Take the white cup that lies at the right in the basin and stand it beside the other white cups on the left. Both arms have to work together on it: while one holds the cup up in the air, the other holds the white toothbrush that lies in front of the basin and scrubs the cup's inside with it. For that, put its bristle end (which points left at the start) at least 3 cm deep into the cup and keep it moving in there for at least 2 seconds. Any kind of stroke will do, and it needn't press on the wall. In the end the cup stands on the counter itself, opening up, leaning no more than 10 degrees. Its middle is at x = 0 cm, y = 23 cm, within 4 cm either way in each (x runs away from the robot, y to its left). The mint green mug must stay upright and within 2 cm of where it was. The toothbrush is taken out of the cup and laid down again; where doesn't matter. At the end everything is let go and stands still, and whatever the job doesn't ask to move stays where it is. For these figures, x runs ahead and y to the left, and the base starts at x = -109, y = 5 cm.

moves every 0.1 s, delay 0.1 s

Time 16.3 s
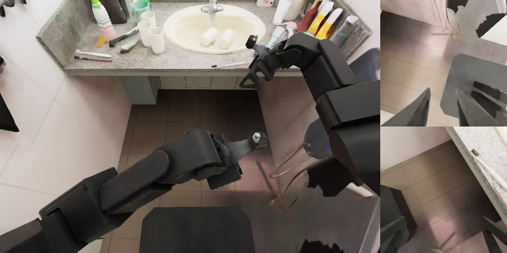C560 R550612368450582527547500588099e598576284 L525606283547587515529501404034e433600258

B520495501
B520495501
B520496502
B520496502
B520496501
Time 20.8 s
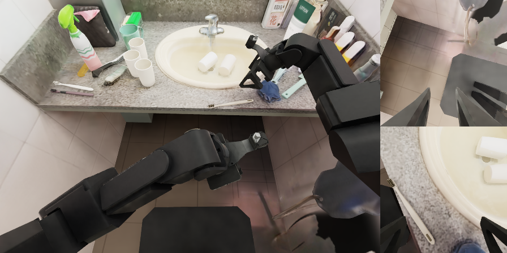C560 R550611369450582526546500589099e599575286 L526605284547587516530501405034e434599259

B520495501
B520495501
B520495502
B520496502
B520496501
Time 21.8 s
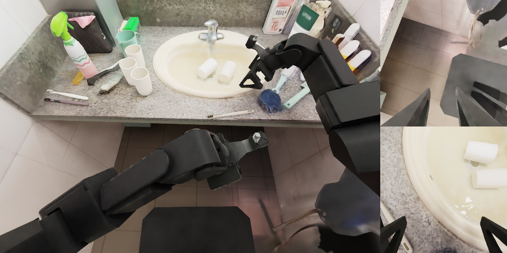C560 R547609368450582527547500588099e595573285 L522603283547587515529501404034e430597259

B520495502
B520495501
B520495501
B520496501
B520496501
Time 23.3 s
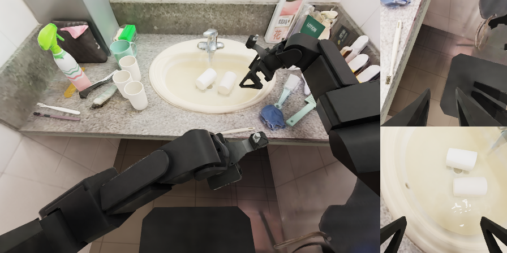C560 R549612368450582527547500588099e596576284 L524606283547587515529501404034e432600259

B520495501
B520495501
B520495502
B520495502
B520495502
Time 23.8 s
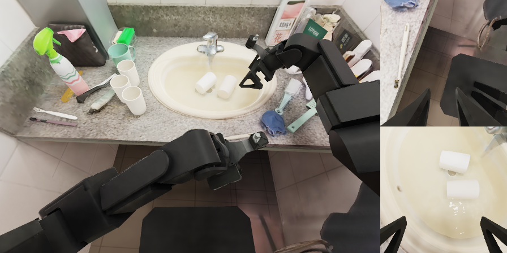C562 R548612366450582526546500589099e597576282 L524605281547587515530501405034e432600256

B519495501
B519495501
B519496501
B520496501
B520496501
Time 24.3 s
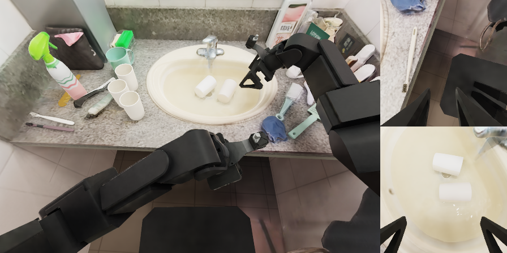C559 R549611370450582527547500588099e596575287 L524605285547587515529501404034e432599261

B520495501
B520495501
B520495502
B520495502
B520495501
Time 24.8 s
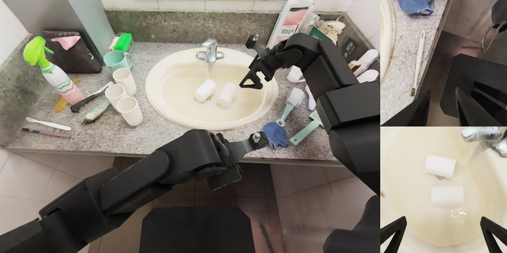C560 R549612367450582526547500589099e598576284 L525606282547587515530501405034e433600257

B520495501
B520495501
B520496501
B520496502
B520496501
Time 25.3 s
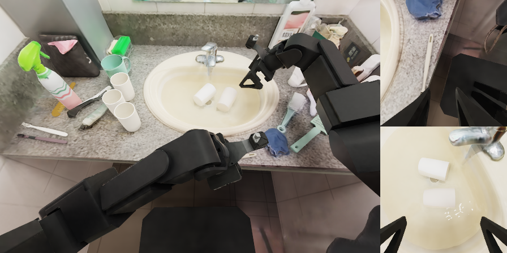C560 R550611367450582527547500588099e598575283 L525604282547587515529501404034e433599258

B520495501
B520495501
B520495502
B520495502
B520495501
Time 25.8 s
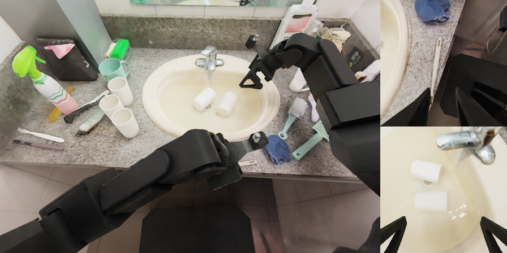C560 R543612366450582527547500588099e591576282 L518606282547587515529501404034e426600257

B520495501
B520495501
B515496501
B510498501
B505499501
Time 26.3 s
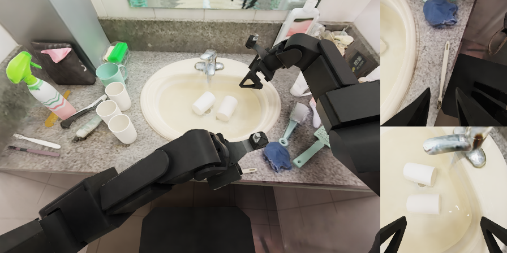C560 R553611368450582526547500588099e601575284 L529605283547587515530501405034e437599258

hold
hold
hold
R492511496500500497500 L510507501498504505500
R484523492499500494500 L520515502496507510500
R479524488498499496500 L522515506497506510500e518474554
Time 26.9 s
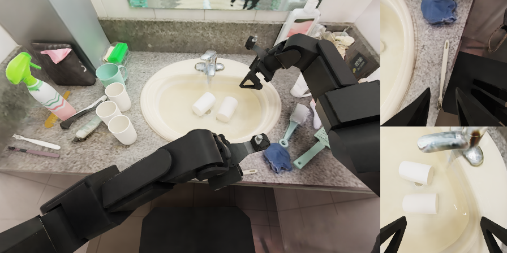C560 R552615367455585527548498588099e600576283 L531607282543590510526499403034e439596263

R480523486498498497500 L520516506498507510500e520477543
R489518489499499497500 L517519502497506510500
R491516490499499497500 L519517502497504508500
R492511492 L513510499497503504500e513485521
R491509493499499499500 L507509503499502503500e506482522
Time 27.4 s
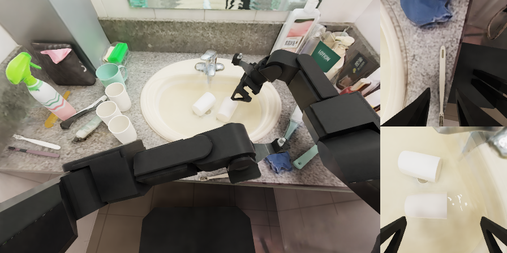C560 R547624362458588524547499588099e597580282 L540614283532595502518496402034e447589279

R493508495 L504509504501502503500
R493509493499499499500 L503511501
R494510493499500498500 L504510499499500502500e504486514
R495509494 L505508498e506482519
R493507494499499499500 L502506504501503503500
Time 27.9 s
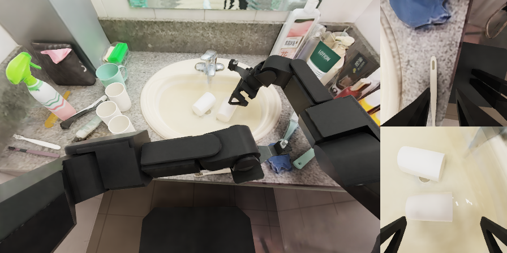C560 R546628361461589523548498588099e596581281 L541618284529596502516497401034e448584285

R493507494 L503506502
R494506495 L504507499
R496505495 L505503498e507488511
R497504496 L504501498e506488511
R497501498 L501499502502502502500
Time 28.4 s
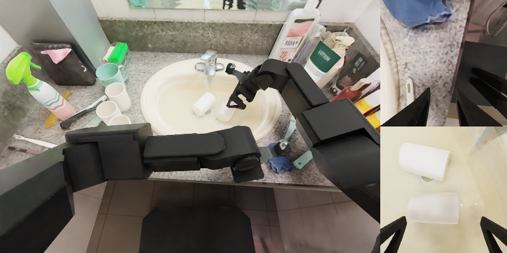C560 R545630359461589522547499588099e595582280 L541620284528596501515497401034e449580290

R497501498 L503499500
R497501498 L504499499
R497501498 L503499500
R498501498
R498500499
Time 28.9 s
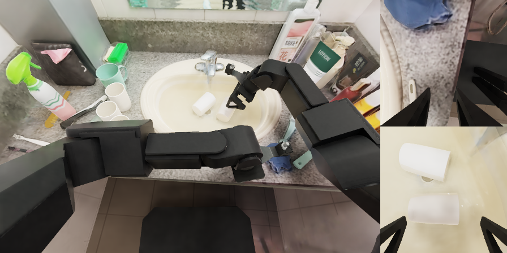C560 R544631359461590522547499588099e595582280 L542620284528596501515497401034e450578291

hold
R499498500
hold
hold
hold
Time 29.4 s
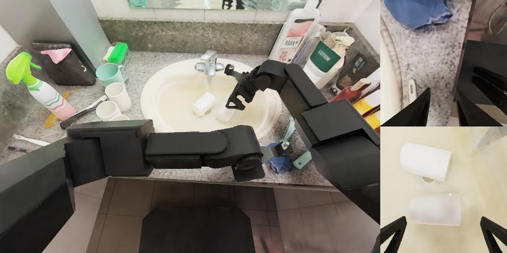C560 R544631359461589522547499588099e595583280 L542620284528596501515497401034e449577292

hold
L489495508
L479492516
L473489523
L480490518e479474515
L488491510e486473516
L486493509503503500500
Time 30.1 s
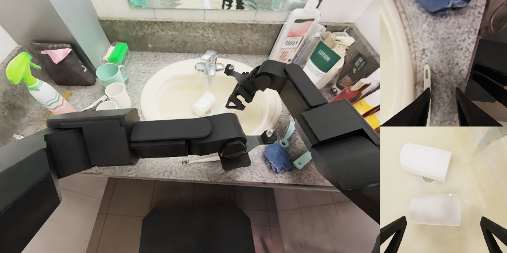C560 R544631359461589522547499588099e595583280 L535618292527596501516497401034e442572295

L485496507
L484499506
L490496505e490483508
L493498505e495482509
L493501505
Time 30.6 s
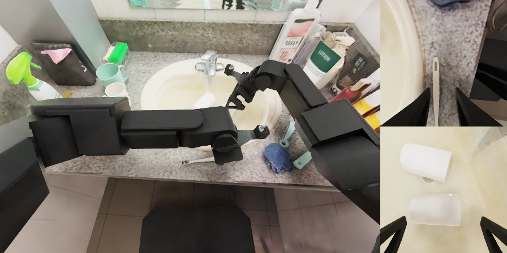C560 R544631359461589522547499588099e595583280 L531618295528596502515498401034e439566298

L494505501
L494507501
L494508503
L493506502e497493502
L493504501e497493502
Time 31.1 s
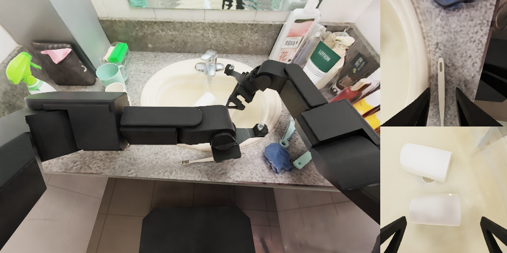C560 R544631359461589522547499588099e595583280 L531619295529596501514496401034e439563299

L493501502
L495499503
L495500502
L495500502
L497499501
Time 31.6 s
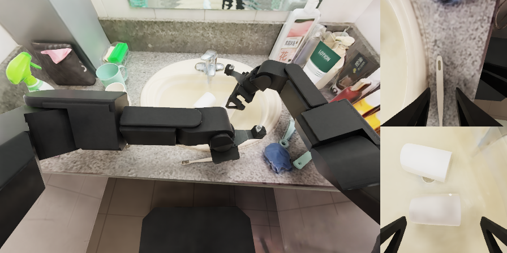C560 R544631359461589522547499588099e595583280 L529620296528596501514497401034e439563300

hold
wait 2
R497507497499501498500 L503506500500501500494
R494514495498501496500 L506513501499501500494
R491512493498499498500 L505512502
R490510494498499499500 L507512501
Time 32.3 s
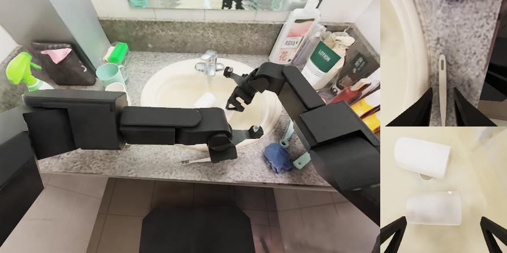C560 R543634358464591522547498588099e594583279 L529623298527596501515497401028e439563300

R496509496 L510512497
R495510495498500499500 L509514496
R495509494 L506510497
R495508495 L504508498
R496508496498500499500 L504507497
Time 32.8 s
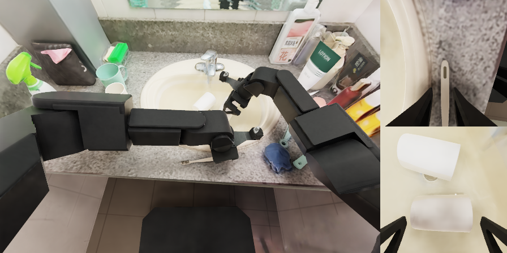C560 R542637357466592521547497588099e592584279 L531627298527596500515496401028e441564299

R496508496 L504508496
R495508495498500498500 L504509496
R496509495 L504509497
R495508495 L503508497
R496504497 L504505496
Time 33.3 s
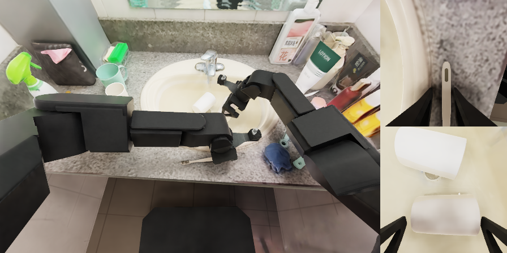C560 R541639355468593520548497588099e591585279 L531630298527596500515496401028e442565299

R498503498 L504503496
R498502499 L504502496
R498502499 L504502496
R498502498 L504502496
R499501499 L503501497
L502500498
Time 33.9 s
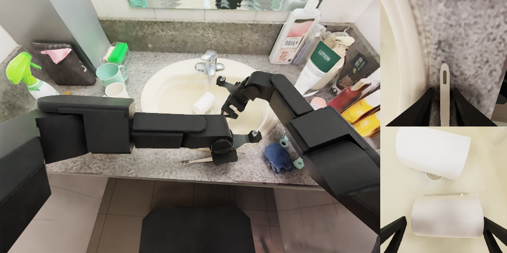C560 R540640355468593520548498588099e591585279 L532631298527596500514496401028e442566299

L502500498
L502500498
L502500499
L502500499
L501500499
L501500499
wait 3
R499500500500500500495 L501500499500500500495
R499500500500500500495 L501500499500500500495
R500499500500500500492 L501500498499500500492
R501499501500500500492 L501500496499500500492
R501499501500501500492 L501500496499500500492
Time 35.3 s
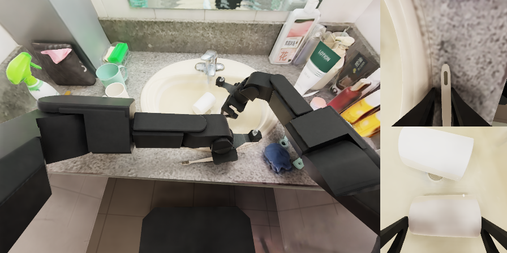C560 R540640355467593519547498588092e591585279 L532631299527596502515498401016e442566299

R502499501500501499495 L502500494499501500493
R501499501500501499495 L500499496499501500495
R501499501500501500506 L499499496499501500495
L499499497499501500495
R502499501 L499499497500500500495
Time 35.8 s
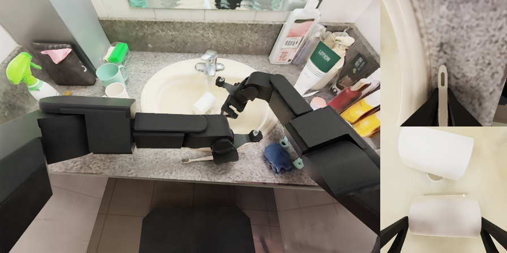C560 R540640355468593519547498588092e591586278 L532631298527596501515497401011e441566298

R504484500505498500500 L497484498501499496506
R507468498509495501500 L494468497502499491500
R509455498513492502500 L491455500504499488500
R515450501515493502500 L488451508505497488500
R511463504510497502500 L493465507504498493500
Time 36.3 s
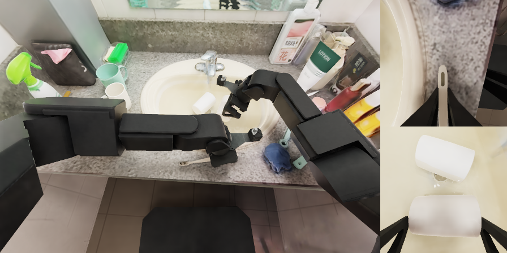C560 R541630353465590526539489591092e595586275 L530621295538592503516497401011e436565297

R506480503505499501500 L497479507503500497500
R504491502 L498488509503500498500e495497499
R504492502 L498489509503499499500e495497499
R503492502 L498489509
R503492502 L498492505
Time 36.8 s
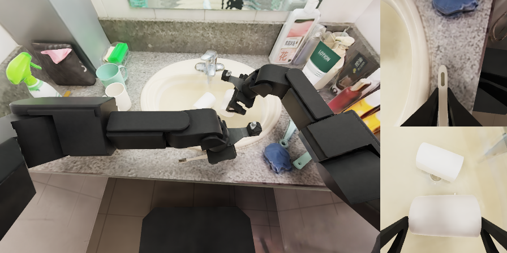C560 R542627353464589528538486591092e598585274 L530617296540591505516498401011e433565297

R502492502 L499492505
R503494501 L498495505
R503497501 L498497504
R503498500 L499497503
L499497502
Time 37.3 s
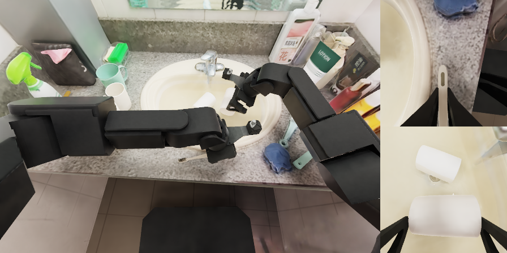C560 R542625353464588529538485591092e598585274 L530616296541591505516499401011e432564296

L500497502
L500499501
hold
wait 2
R497497498505497501500 L494487506501499495500
R494493496509494502500 L489474511502498490500
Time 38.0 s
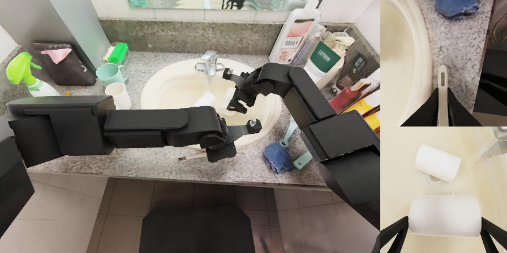C560 R541624353461587532537483591092e599586273 L530614298543590507517499401011e430563296

R494493492510493500500 L483466515503497489500
R495495495507496499500 L491477507502499493500
R492494495507495500500 L494477504502500493500
R490493494510493501500 L493472506502499490500
R491493491510492501500 L486465512503498488500
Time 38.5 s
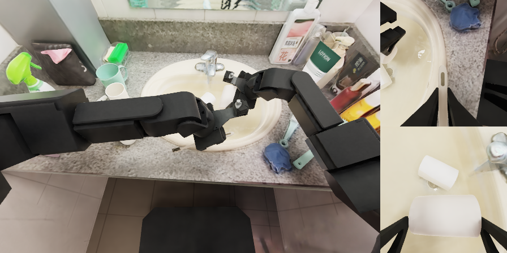C560 R539620352456579542530469590092e602586269 L524601304557581514521502402011e419559293

R494498492506495500500 L489479509502498493500
R493496494506495499500 L492479507501499494500e485497491
R490494494509493500500 L493472506502500490500
R489493492511492501500 L488466511503497487500
R493497493506495500500 L488484505500498494500
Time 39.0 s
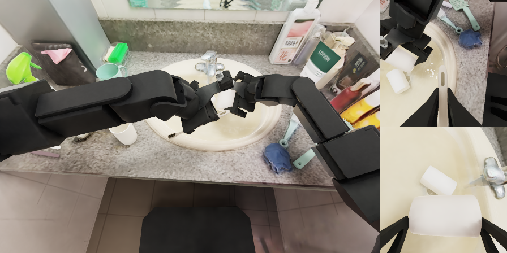C560 R536617349449571549521455587092e605586266 L518587311569569522525506403011e408555288

R492497492506495500500 L492483504500499493500
R490493494510493501500 L493474505501500489500
R490494490510492500500 L485468512503498489500
R493498492505495499500 L488482508501498494500
R492496493506495500500 L492480507501498493500
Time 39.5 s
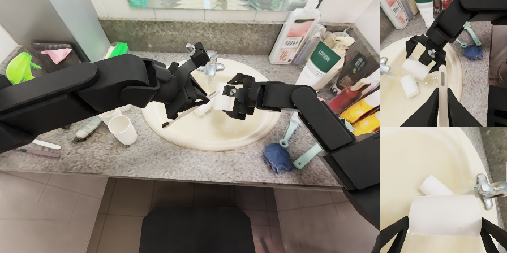C560 R534615346444564553514445582092e609586262 L511577316576559527529506404011e400551282

R490494494510493501500 L492471508502499490500
R490495490510492501500 L486466513503498489500
R492499491505495500500 L489479510502498494500e490498490
R492497492506495500500 L491480510502498493500e493501491
R490494493510493501500 L491475511502498489500
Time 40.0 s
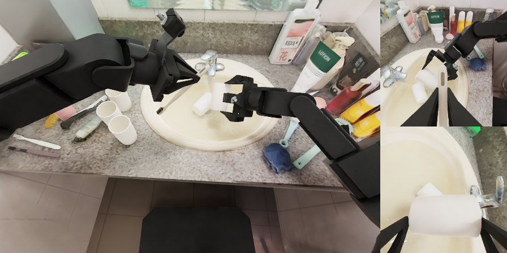C560 R530611345437553557509433573092e611585260 L508562320585543531531507405011e394548277

R489495490510492500500 L486475514501497489500
R487495489512491501500 L484476519502496487500
R484492489515489502500 L486477525503495485500
R485496489515489501500 L492489526502495484500
R485499491514489501500 L497499527501495484500
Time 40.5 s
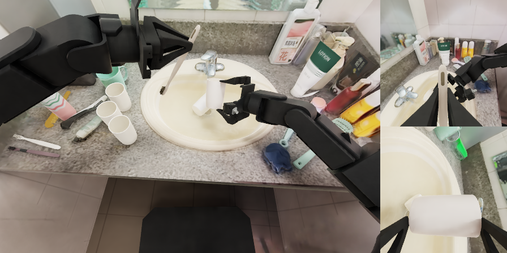C560 R525606341426535558502415553092e613584259 L503547327592516537536507407011e392549274

R485502494514489501500 L502510527501495485500
R486506498514490501500 L508513526502496484500
R487510501512491501500 L510515525502497484500
R487510502511492500500 L508515525501496486500
R487507502507495500500 L505513519499496492500e517522501
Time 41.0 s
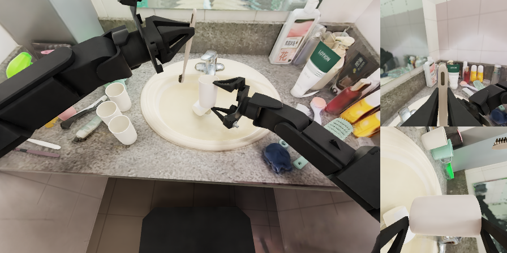C560 R520605340416517551497404528092e613585259 L505549338590487542543504410011e398558274

R487504502506495501500 L504511515499497493500e515520500
R488500503508494501500 L504508514500498491500
R489503504507495500500 L505511515500498492500
R490501504506496500500 L504511513499498494500
R490501503504497500500 L503510510498498496500
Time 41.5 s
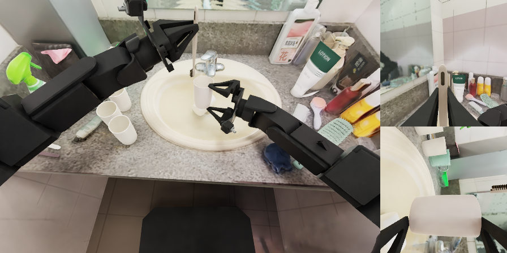C560 R517606339412510546498401517092e610586261 L507551343586474544546501411011e403565276

R489500503506495500500 L502508506
R487499503508494501500 L502506503
R487501505508494501500 L501506503
R488502504507495500500 L501505502
R491503504503498499500 L501505502
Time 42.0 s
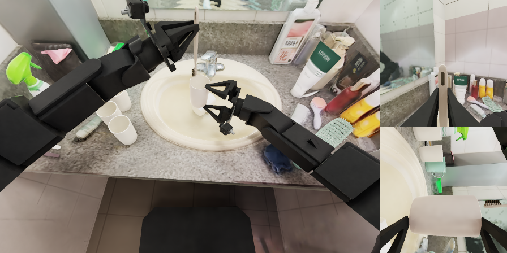C560 R514606340408503539499400504092e607587263 L507551344585473545546500411011e405566276

R493501503 L501505502
R493499502 L502504501
R493499501 L501502501
R493498501
R493499501
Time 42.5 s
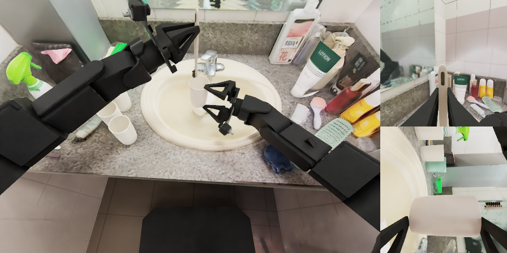C560 R513606340408503539498400504092e606587264 L507553345585473545547499412011e405567276

R495498502
R498499501
hold
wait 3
L499512502499501500500
L499525504498501499500
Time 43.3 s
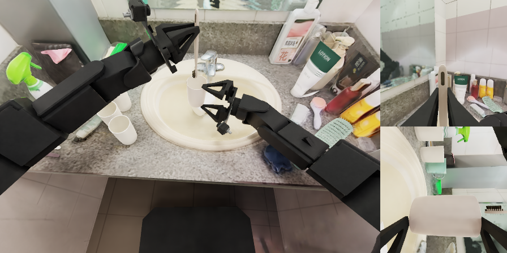C560 R512606340408503538498400503092e605587265 L507553345585472544545499411011e406568276

L499538506497499501500
L501544502497500502500
L502533498
L503532500
L505533500
